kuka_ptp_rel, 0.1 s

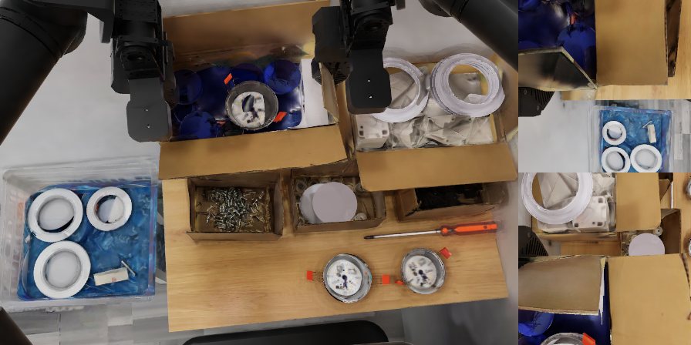R joints -121 -18 128 -58 -21 -56 74, 528 -85 242, 10 -1 -99, 1 100 -1, 3. L joints 55 152 53 -65 13 -61 -73, 505 184 242, 11 1 -99, 1 100 1, 3. Camera 151 59 986, 29 -2 -96, -8 -100 0

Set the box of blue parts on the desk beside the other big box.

R: PTP_REL {A1 1.20, A2 0.06, A3 0.03, A4 -0.03, A5 1.67, A6 0.43, A7 -1.51}
R: GRIP(0.0)
L: PTP_REL {A1 1.41, A2 0.04, A3 0.25, A4 0.14, A5 -1.92, A6 0.38, A7 1.53}
L: GRIP(0.0)
